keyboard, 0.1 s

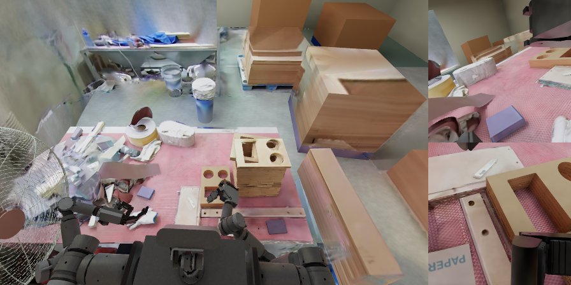R 25 1071 539, -63 77 7, -62 -45 -64, 124, tips -60 -28 152, -103 -169 146, -78 -190 142, -6 -90 64. L -476 1053 479, 5 38 92, 100 0 -5, 129, tips -62 47 147, -95 192 126, -74 219 119, -11 105 32. Camera 1216, 0 74 67, 100 -1 0

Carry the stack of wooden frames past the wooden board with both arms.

R> a6 f8 w18 i1 q6 l7 L> a1 r1 w2
